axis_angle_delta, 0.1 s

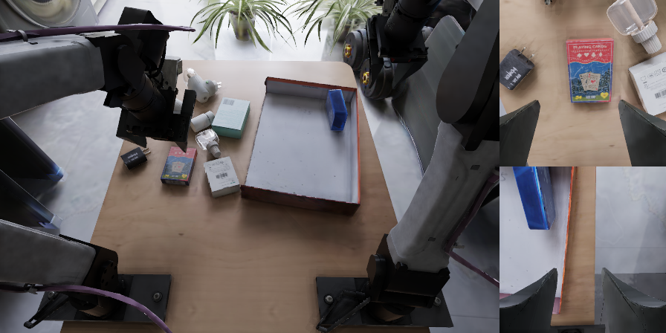R 382 -272 159, 26 -2 -96, -3 -100 2, 44. L 270 161 93, 40 -5 -92, -13 -99 0, 80. Camera -107 -14 547, 58 1 -82, 1 -100 0

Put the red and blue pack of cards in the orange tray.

right position: -4.9 -5.4 1.5; rotation: 0.10 -0.90 0.43 5.0; gripper: 4.5
left position: 0.0 -1.2 -3.1; rotation: -0.02 0.08 1.00 1.5; gripper: 7.9
